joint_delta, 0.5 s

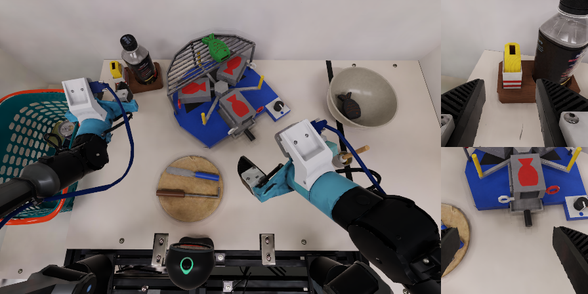R joints 30 60 -42 1 31 -1, 268 -120 173, 60 37 -71, 53 -85 0, 92. L joints -12 98 -39 -31 -35 17, 457 276 105, 91 15 -38, 17 -99 2, 49. Camera 145 -25 588, 30 0 -95, 1 -100 0

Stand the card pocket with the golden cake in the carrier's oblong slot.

R500500500500500500501 L589287522672833402531
